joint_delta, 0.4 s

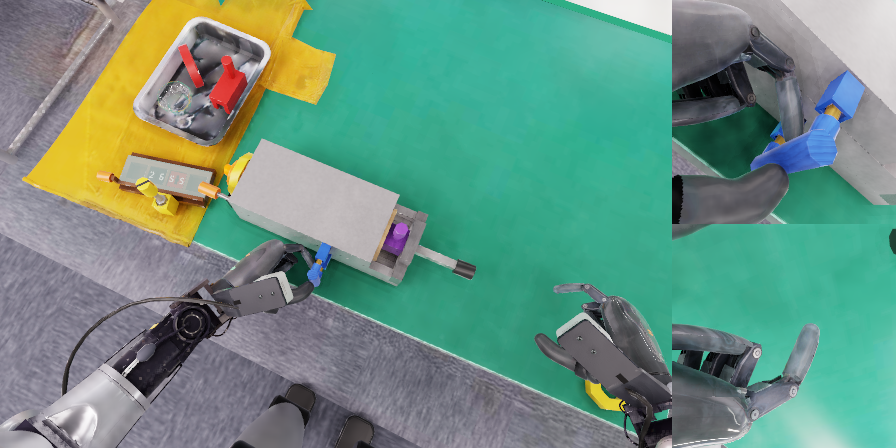R joints -24 -42 50 -96 0 2 13, 386 -183 133, 3 68 -73, 100 -4 0, 65, tips 45 104 136, 55 144 151, 32 95 72, 10 104 72, -13 111 70. L joints 15 7 -8 -86 -22 -5 -21, 285 159 58, 25 -89 -39, -96 -27 -1, 14, tips 38 -127 85, 43 -123 145, 18 -97 70, -3 -104 71, -18 -108 68. Camera 203 77 759, 25 12 -96, 45 -89 0

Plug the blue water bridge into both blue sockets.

R500500500500500500500504t500500500 L486501499509501495504494t500500500i500499500r500500500
